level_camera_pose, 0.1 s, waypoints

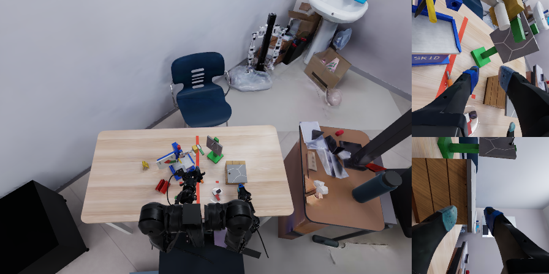R 181 1257 414, -27 1 96, -1 -100 1, 35. L -58 1160 478, 18 44 88, 76 -63 16, 25. Camera 1368, 0 87 50, 100 0 0
R545814353473501596499400501035 L485790369518544588576437516025

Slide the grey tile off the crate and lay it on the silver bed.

R544814360471500596499400500035 L485790369518544588576437516026
